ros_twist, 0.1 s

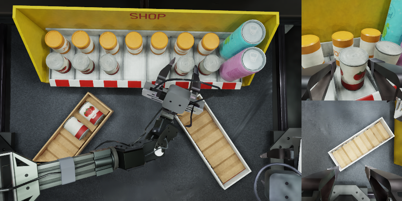R 26 -260 216, -1 34 -94, 100 0 -1, 48. L 266 -100 133, 90 -35 -25, -35 -94 2, 49. Camera 149 -2 708, 5 -3 -100, 0 -100 3

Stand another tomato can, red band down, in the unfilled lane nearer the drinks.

right_twist: {linear: {x: 0.000, y: 0.000, z: 0.000}, angular: {x: 0.00, y: 0.00, z: 0.00}}
right_gripper: {position: 0.047}
left_twist: {linear: {x: -0.063, y: 0.020, z: 0.040}, angular: {x: -0.09, y: 0.00, z: 0.05}}
left_gripper: {position: 0.053}
